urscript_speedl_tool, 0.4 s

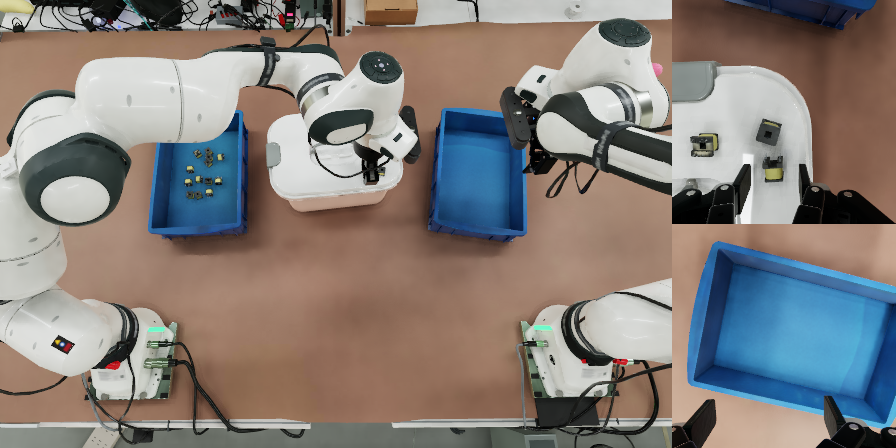R 414 800 462, 0 100 1, -12 -1 99, 90. L 69 861 451, 0 100 -1, 7 -1 -100, 45. Camera 1040, -1 94 35, 100 1 0

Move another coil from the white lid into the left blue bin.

speedl(in_tool([0.000, 0.000, 0.000, 0.00, 0.00, 0.00]), a=5) # right
rq_move(0) # right
speedl(in_tool([0.000, -0.001, -0.002, 0.00, 0.00, 0.00]), a=5) # left
rq_move(128) # left
